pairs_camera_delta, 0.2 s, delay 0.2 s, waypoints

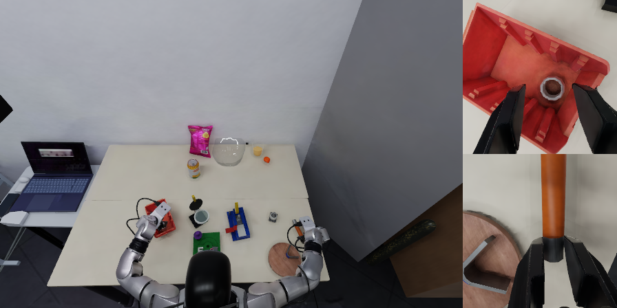R 332 393 1046, -12 44 89, 96 -17 21, 18. L -321 307 1059, 11 20 97, 80 57 -21, 43. Camera 1089, 2 -65 -76

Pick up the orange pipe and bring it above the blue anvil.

R: position x=-30 y=-27 z=-16 rotation rx=+7.7 ry=-15.8 rz=-4.2 grip=-18 | L: position x=+0 y=+0 z=-3 rotation rx=-0.2 ry=+0.1 rz=-0.2 grip=-1
